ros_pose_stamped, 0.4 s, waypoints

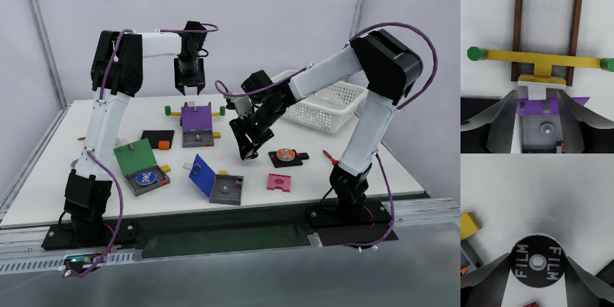R 244 -94 53, 43 40 -81, 68 -73 0, 55. L 509 66 137, 71 0 -71, 0 -100 1, 45. Camera -575 52 607, 82 -9 -56, -11 -99 0
right_pose: {position: {x: 0.2445, y: -0.0937, z: 0.0534}, orientation: {x: -0.884, y: -0.349, z: -0.289, w: 0.115}}
right_gripper: {position: 0.0550}
left_pose: {position: {x: 0.5094, y: 0.0662, z: 0.1366}, orientation: {x: 0.924, y: 0.002, z: 0.384, w: 0.003}}
left_gripper: {position: 0.0449}

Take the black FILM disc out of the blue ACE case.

right_pose: {position: {x: 0.2639, y: -0.1100, z: 0.0382}, orientation: {x: -0.899, y: -0.304, z: -0.299, w: 0.101}}
right_gripper: {position: 0.0145}
left_pose: {position: {x: 0.5093, y: 0.0667, z: 0.1366}, orientation: {x: 0.923, y: 0.002, z: 0.385, w: 0.002}}
left_gripper: {position: 0.0455}
